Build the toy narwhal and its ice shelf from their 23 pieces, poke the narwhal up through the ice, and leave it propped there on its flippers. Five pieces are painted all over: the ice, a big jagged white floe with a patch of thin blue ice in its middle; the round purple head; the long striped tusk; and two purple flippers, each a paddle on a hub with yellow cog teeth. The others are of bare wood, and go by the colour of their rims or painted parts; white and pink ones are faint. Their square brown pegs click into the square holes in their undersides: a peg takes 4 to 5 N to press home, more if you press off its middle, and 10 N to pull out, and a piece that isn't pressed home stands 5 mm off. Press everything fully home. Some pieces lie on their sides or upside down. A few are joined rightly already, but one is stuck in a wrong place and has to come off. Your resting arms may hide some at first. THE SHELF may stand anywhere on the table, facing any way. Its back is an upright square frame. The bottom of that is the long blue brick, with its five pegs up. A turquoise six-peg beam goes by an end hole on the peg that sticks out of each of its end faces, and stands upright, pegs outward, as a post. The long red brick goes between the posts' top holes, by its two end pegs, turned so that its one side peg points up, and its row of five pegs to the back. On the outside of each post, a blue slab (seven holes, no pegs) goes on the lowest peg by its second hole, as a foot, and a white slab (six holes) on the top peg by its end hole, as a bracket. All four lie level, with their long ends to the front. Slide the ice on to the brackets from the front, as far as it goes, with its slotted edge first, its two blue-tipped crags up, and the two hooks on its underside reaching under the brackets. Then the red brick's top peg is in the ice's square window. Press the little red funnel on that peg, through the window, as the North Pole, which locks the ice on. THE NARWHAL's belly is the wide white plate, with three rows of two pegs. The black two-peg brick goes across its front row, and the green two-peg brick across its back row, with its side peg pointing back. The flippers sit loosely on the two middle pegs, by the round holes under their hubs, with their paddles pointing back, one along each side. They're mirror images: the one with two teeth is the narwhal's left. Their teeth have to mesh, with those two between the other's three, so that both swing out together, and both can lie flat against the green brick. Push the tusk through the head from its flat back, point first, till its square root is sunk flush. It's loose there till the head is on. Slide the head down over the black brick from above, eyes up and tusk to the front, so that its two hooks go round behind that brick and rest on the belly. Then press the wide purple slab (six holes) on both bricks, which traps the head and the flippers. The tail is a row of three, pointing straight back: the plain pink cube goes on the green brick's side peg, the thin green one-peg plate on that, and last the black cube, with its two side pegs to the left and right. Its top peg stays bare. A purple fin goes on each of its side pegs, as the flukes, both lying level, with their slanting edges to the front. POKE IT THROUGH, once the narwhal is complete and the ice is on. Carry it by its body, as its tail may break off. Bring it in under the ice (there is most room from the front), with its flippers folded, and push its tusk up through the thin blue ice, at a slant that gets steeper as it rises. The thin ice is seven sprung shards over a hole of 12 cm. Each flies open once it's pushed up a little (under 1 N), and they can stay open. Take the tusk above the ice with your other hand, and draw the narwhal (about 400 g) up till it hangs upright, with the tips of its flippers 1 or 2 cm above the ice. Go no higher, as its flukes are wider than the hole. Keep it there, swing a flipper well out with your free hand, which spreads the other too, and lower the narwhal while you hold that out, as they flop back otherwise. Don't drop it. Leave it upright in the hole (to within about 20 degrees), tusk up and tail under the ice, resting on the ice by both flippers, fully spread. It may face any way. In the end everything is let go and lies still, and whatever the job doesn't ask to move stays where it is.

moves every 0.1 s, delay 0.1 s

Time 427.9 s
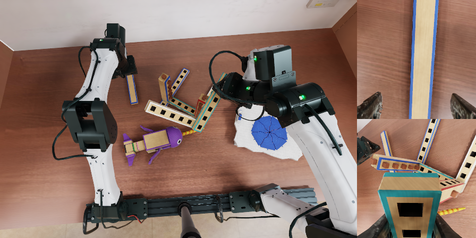C571 R530631321451574546580559491031 L444678364489596527596503528058

L505514499497503498500
L504513499497503498500
L504512499497503498500
L504512499498502498500
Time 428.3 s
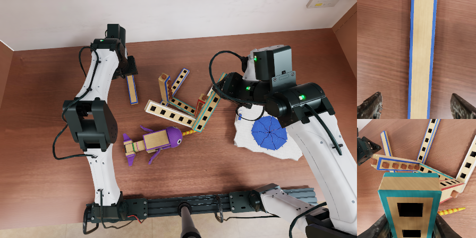C571 R530631321451574546580559491031 L444679364490596526596503527058

L503511500498502498500
L503510499498502498500
L503510499498502498500
L503510499498502498500
L503510499498502498500
L503510499498502498500
L502509499498502499500
